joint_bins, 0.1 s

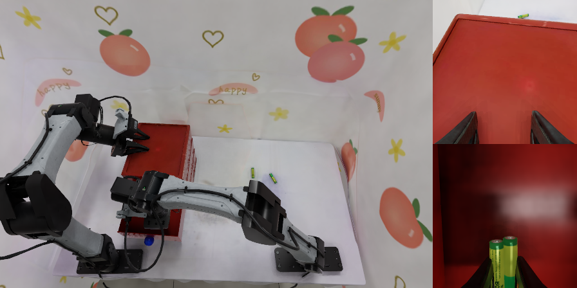R joints 76 128 119 -73 -1 -15, 113 145 119, 2 14 -99, 100 2 2, 19. L joints 4 95 82 -74 57 87, 313 191 229, 9 -83 -55, -99 -10 -1, 41. Camera -89 -44 866, 52 2 -85, -1 -100 -2

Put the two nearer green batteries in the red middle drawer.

128 128 127 129 128 128 36 128 128 128 128 128 128 104
